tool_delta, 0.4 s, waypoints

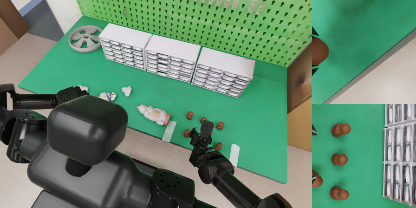R 234 891 345, 27 64 72, 93 0 -36, 55. L -477 996 619, -28 85 44, -85 0 -53, 34. Camera 1040, 0 87 50, 100 0 0

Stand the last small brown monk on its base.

R500500500500500500501 L498501494507506489466
